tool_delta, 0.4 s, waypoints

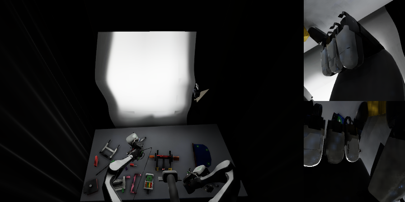R 386 1179 334, 43 88 -20, -42 0 -91, 29, tips 31 102 75, 33 47 80, 25 75 10, 40 75 -2, 55 74 -18. L -135 1182 654, 59 62 51, -65 0 76, 26, tips 35 -100 69, 35 -47 71, 16 -73 11, 31 -72 -4, 44 -72 -18. Camera 1193, -1 71 71, 100 2 0

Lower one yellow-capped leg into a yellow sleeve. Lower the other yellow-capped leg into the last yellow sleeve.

R499500505499499500471t501494499i500506498 L500499501500500500474t500505498i500496498
